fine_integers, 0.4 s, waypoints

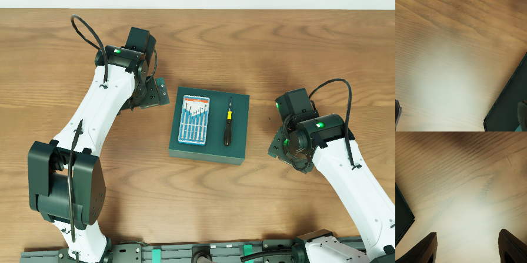R 234 -211 134, 8 -6 -99, -52 -86 0, 48. L 375 155 130, 9 5 -99, 24 -97 -3, 96. Camera 44 40 912, 31 -4 -95, -3 -100 3
23394,-21096,13377,29937,-8302,1508,4813,37451,15533,12985,-30779,-3667,-1434,9625

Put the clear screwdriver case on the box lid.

23402,-21088,13370,29932,-8333,1518,4832,37442,15561,13204,-30919,-3818,-1467,9728
